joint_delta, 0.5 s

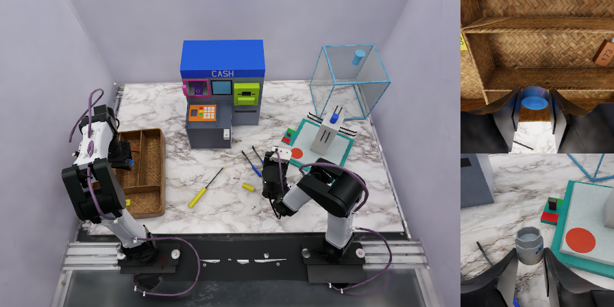R joints 48 107 26 73 61 7, 343 -140 86, 97 -23 -8, -23 -97 1, 27. L joints 18 97 76 -64 -12 -79, 299 405 108, 0 23 -97, 99 12 2, 31. Camera -160 21 979, 49 1 -87, 0 -100 -1

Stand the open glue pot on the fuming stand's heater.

R415487519428543541473 L502506495501486503469
